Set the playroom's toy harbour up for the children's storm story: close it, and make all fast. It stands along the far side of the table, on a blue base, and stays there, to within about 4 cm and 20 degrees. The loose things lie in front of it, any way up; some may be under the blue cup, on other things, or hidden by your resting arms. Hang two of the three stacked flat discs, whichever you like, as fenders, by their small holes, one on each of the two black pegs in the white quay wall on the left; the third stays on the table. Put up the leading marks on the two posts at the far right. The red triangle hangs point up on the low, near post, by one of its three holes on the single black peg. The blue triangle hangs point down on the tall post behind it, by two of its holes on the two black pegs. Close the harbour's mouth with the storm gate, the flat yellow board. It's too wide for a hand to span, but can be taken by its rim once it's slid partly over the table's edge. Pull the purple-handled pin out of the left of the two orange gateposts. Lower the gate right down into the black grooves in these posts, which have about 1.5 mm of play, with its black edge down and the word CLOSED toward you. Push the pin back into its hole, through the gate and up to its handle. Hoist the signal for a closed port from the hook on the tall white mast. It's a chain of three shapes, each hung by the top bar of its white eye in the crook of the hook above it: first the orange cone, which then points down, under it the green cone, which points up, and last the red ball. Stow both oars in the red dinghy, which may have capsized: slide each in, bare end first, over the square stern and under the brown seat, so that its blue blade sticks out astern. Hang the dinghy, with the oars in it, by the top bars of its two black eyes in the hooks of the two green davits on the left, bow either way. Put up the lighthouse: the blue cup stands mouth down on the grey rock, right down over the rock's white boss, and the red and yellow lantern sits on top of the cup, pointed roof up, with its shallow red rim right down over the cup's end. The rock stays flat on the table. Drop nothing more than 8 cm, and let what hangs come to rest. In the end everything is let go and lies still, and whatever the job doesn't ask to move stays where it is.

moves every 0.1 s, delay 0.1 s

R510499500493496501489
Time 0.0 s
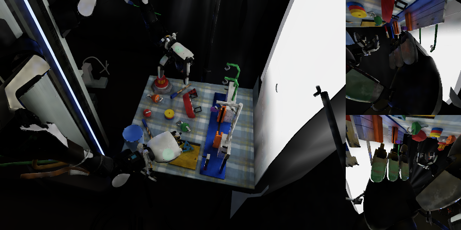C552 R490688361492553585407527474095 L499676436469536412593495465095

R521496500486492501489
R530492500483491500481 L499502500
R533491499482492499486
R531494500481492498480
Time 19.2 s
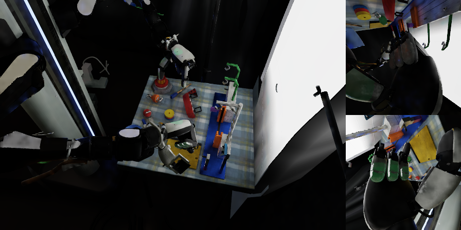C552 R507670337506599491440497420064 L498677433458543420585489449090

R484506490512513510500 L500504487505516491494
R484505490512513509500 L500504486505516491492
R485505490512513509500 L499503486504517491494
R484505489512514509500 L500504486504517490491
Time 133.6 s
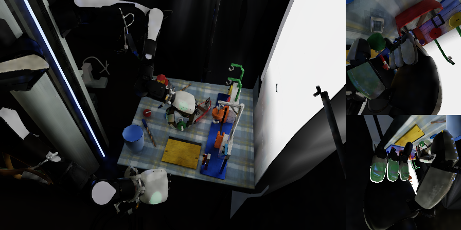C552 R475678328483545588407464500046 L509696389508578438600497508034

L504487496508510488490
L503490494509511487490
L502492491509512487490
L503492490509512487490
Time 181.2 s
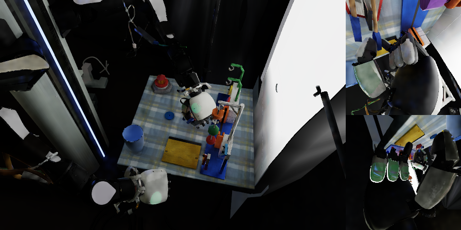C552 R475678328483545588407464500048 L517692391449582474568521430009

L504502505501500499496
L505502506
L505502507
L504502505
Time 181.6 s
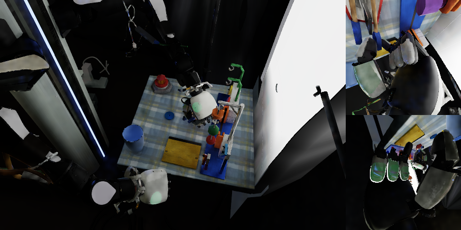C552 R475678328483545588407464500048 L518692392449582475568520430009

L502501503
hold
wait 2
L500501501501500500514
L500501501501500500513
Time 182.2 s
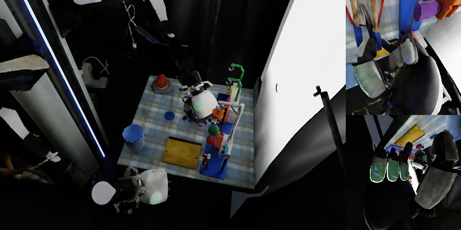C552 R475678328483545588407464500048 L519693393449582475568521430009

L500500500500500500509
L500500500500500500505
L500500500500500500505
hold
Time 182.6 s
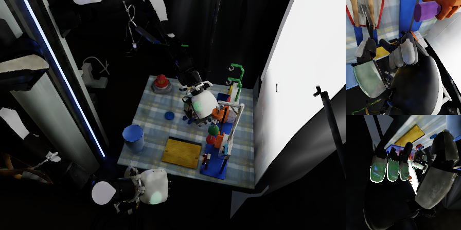C552 R475678328483545588407464500048 L519693393449582475569521430011

hold
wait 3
R507502513499496497500 L504493502
R513505526499493493500 L509486504
R518506537500491491500 L512482506
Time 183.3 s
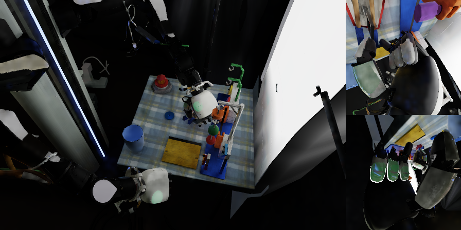C552 R476678329483548586406467499048 L519692394449582476568522430011

R510506530501493495500 L510486503
R510505530500493495500 L505489508497497499500
R513506532498492494500 L502489512495497498500
R517505537499491493500 L502487518494497498500
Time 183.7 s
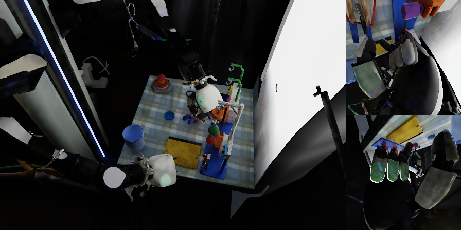C552 R481680339479551584404475491048 L522687395450582472570519431011

R511504529500493496500 L503491514496497498500
R510504530499493496505 L499491522494496498500
R513504533498492494505 L495489531492496498500
R516503539498491493500 L492487539490495498500
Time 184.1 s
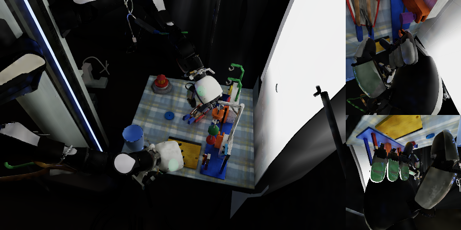C552 R486681349475555580403482482048 L521683401453580463573512432011

R509503531500493496500 L498492531494495498500
R507502532499494496505 L500496533496495498500
R509502533497494495505 L497497535495495500500
R511501539496492493500 L495497540494495500500
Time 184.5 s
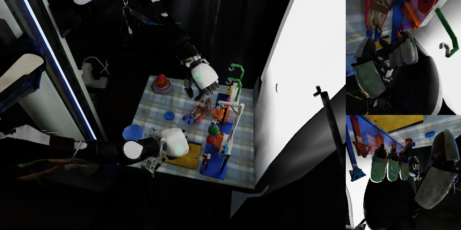C552 R491682360474560575404489475049 L518680413456576452577504436011

R506501533498493495500 L499497533496495500500
R503500535499494496505 L501497534497495500500
R504500536497494495500 L500495536495494501500
R506499541496493494500 L498494539494494502500
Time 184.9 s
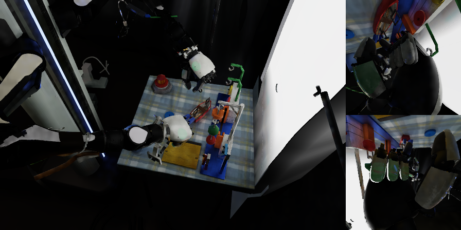C552 R493682370472565571405494468050 L518680424458573445580501440011

R502499534498494496500 L501496532497495501500
R501499535498494496500 L502495533498496501500
R501499537496494495500 L501493535497496502500
R502497541496493494500 L500492540498496502500
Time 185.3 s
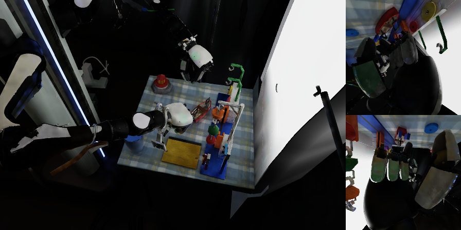C552 R495682382473573563408500462050 L516677436458565437584501446011

R498497536498494497500 L503494533500496501500
R496498535498494497505 L504492533499496501500
R497498536495493495505 L502490534497496503500
R497496540494492494505 L501489540498496504500
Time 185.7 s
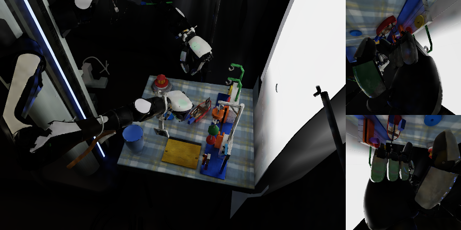C552 R495681394473577558410502455051 L515675448459561432587503450011

R495496535497493497500 L503492532500497502500
R493496537498493498505 L504490532500497502500
R494496537496493496505 L502488533499496504500
R493495541494493495500 L502487538499496504500
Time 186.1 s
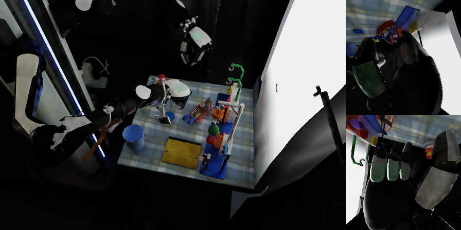C552 R494680404473581552414504449052 L516672458459557429588507454011

R492496535497493497500 L504490530500496502500
R491496536497492497500 L503494516
R492495537495492496500 L501497504
R492494542493492495500 L499499498
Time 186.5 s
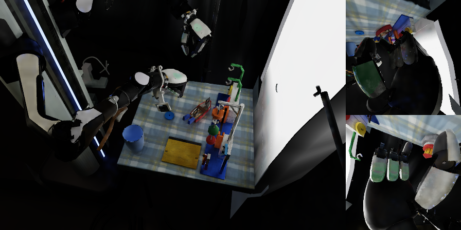C552 R493679415474586544419505442052 L517669468460557428590509458011

R491495534497493497500
R490496535497493497500
R491496536494492496500
R491494542493491495500
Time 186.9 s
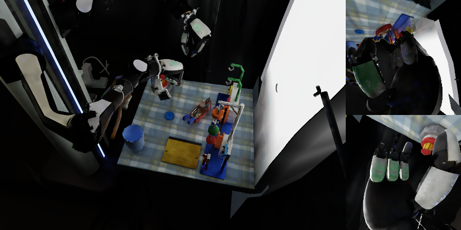C552 R491677428477591533425505434053 L517669468460557428590510458011

R490495534497493498500
R490497534496493497500
R493498534493493495500
R493497536493492495500
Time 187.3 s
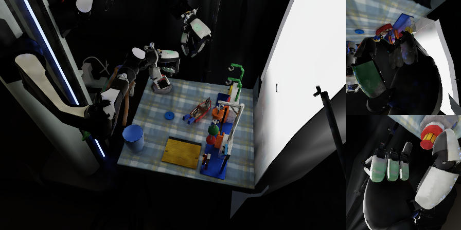C552 R488676438478594526430503429053 L517669468460557428590509458011

R490496531496493497500
R491500525496494497500
R494502521495494497500
R496503519494495497500
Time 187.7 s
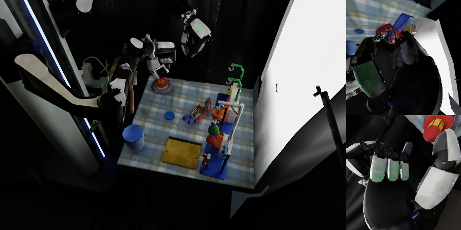C552 R486675448482597517437502422053 L517669468460557428590509457011

R495502516496496498500
R495505511498497499500
R497507506
R499509502
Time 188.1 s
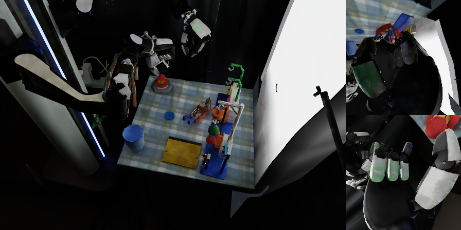C552 R485676452484598512440500420053 L517669468460557428590509457011

R499509502
R499509502
R499509502
R499506502
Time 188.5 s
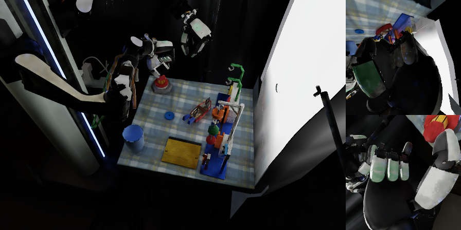C552 R485679452484598511440500420053 L517669468460557428590509457011

R499503502
R499500502
R499500502
hold
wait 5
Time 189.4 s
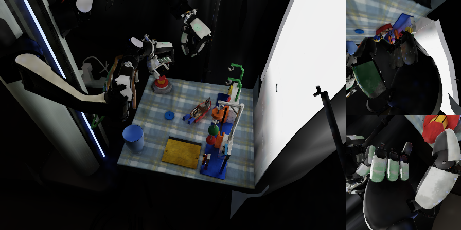C552 R485680453484598511441500420053 L517669468460557428590509457011

R498509499500494499500
R497516498500490498500
R495519497500490499500
R498517494499493500500
R500512496499494499500
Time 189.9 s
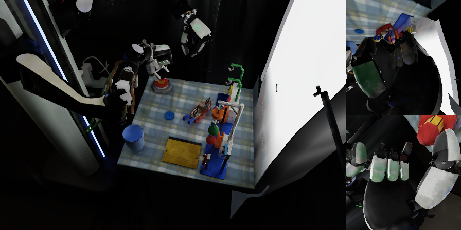C552 R483686453485598509452501412053 L517669468460557428590509457011

R500510497500496499500
R500507497
R501506497
R502506498
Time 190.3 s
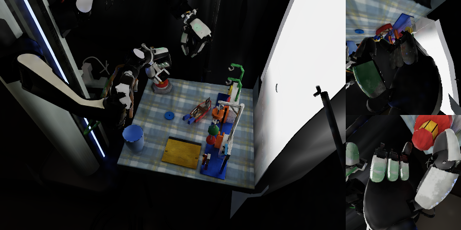C552 R482689453485598509456501410053 L517669468460557428590509457011

R502508498
R501509498
R500506498
R500503499
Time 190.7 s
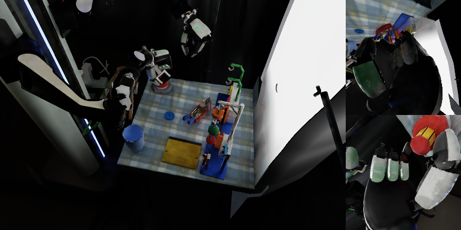C552 R483692452485599509455501411053 L517669468460557428590509457011

R501501499500500500464
R501500499500500500464
R500500499500500500474
R500500499499500500489
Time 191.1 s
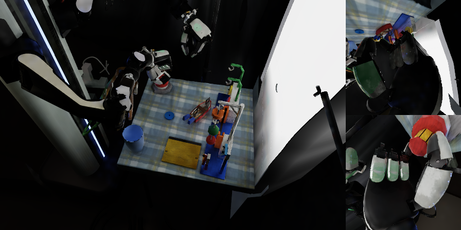C552 R483692452485598509455501411034 L517669468460557428590509457011

R500500500499500500489
R500500500500500500489
hold
hold
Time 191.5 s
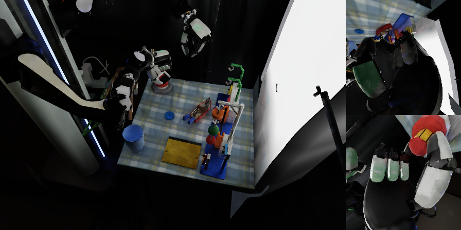C552 R483692452485599509455501411034 L517669468460557428590509457011

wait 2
R500487498 L493502492497499507508
R500474497 L486505484493497514508
R503477484504498498490 L486507483494498514512
R507486470508496496490 L487507484494498513511
R508497461507497497490 L490506487496499510509
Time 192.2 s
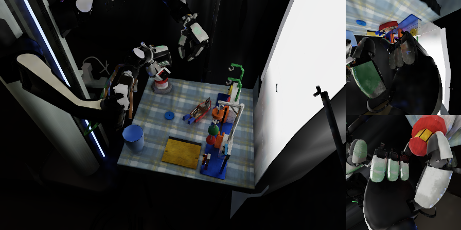C552 R483684449487598514460507409034 L511670461454541421589522459018

R510503455504499498490 L490505487495499511510
R511503456503498497490 L490505487496499511509
R509503457504497497490 L490504487496498511508
R509503456503497498490 L490505487496499511511
